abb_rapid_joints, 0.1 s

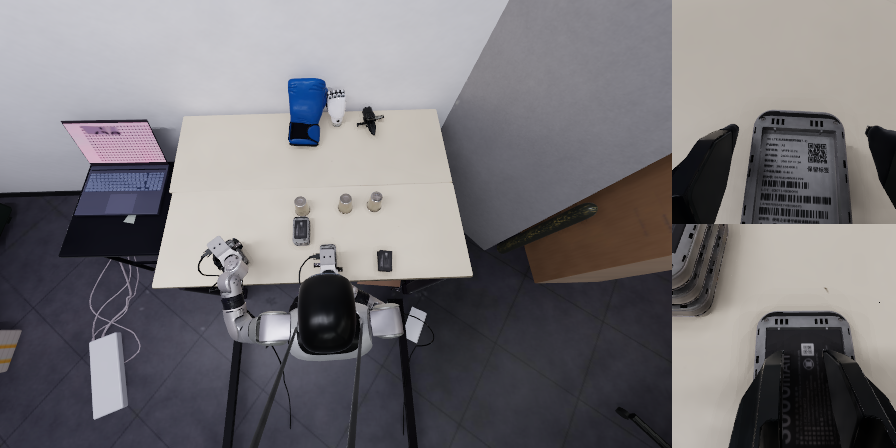R joints -16 -5 54 -21 45 34 -76, 248 6 27, 81 1 -58, 1 -100 -1, 23. L joints -6 41 26 -15 -74 53 52, 282 373 83, 64 50 -59, 62 -78 0, 73. Camera 0 -15 1006, 35 -2 -94, -6 -100 0
T_ROB_R: MoveAbsJ [-16.1,-4.6,53.6,-21.1,44.8,34.1,-76.1], vmax, fine, tool0;
T_ROB_R: g_MoveTo 23.1;
T_ROB_L: MoveAbsJ [-6.3,41.2,25.8,-15.5,-74.2,53.0,52.2], vmax, fine, tool0;
T_ROB_L: g_MoveTo 72.8;

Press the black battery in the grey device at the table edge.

T_ROB_R: MoveAbsJ [-15.7,-5.1,54.3,-18.5,43.3,31.6,-74.0], vmax, fine, tool0;
T_ROB_R: g_MoveTo 22.5;
T_ROB_L: g_MoveTo 72.7;
